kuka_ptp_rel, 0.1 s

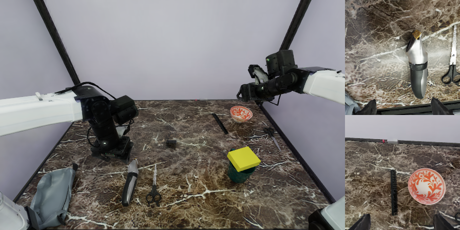R joints 13 94 82 -32 -2 4, 459 -317 220, 71 15 -69, 14 -99 -8, 72. L joints -45 94 79 -75 -1 -37, 210 193 129, 0 0 -100, -14 -99 0, 63. Camera -88 1 581, 76 0 -65, 0 -100 -1

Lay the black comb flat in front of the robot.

R: PTP_REL {A1 0.65, A2 2.78, A3 3.21, A4 -2.31, A5 0.38, A6 0.21}
R: GRIP(62.7)
L: PTP_REL {A1 2.80, A2 -0.64, A3 -0.32, A4 -0.43, A5 -0.02, A6 5.22}
L: GRIP(64.4)
